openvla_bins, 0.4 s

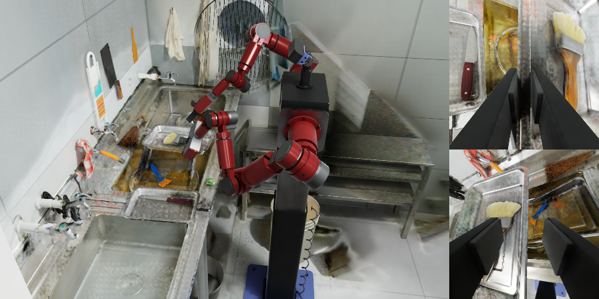R -157 -148 1898, -69 67 28, 17 -23 96, 44. L -168 5 1754, -42 42 80, 19 -82 54, 12. Camera 1364, 0 -83 -56

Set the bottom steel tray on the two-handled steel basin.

133 135 120 126 134 130 144 128 128 128 128 128 128 0
